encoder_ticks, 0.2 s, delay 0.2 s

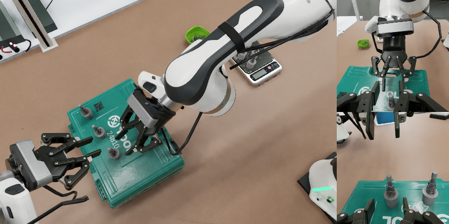R joints -26 49 71 -131 40 175 -104, 399 -7 142, -4 83 -56, 100 4 -1, 52. L joints 42 64 -94 -148 -45 199 114, 396 63 241, 6 -88 -47, -100 -7 0, 36. Camera 152 15 810, 36 -24 -90, -53 -85 1
1756,2608,2854,560,2500,4043,866,52,2529,2777,980,369,1539,4309,3345,36

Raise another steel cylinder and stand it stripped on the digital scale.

1829,2665,2809,606,2488,4079,851,48,2529,2777,980,369,1539,4309,3345,36
